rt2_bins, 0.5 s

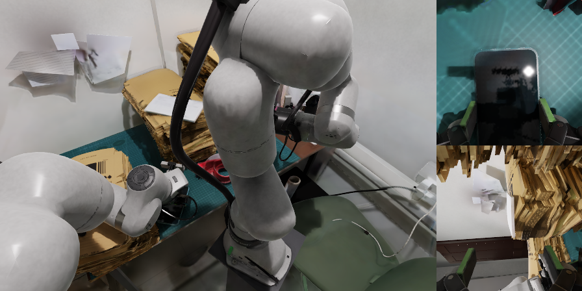R 193 -547 289, 96 27 -5, -5 -1 -100, 91. L 291 -266 5, 16 -32 -93, -89 -46 0, 82. Camera -122 4 795, 42 -55 -72, -79 -61 0

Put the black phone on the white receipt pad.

0 128 128 128 129 128 128 1 127 122 199 128 128 128 139
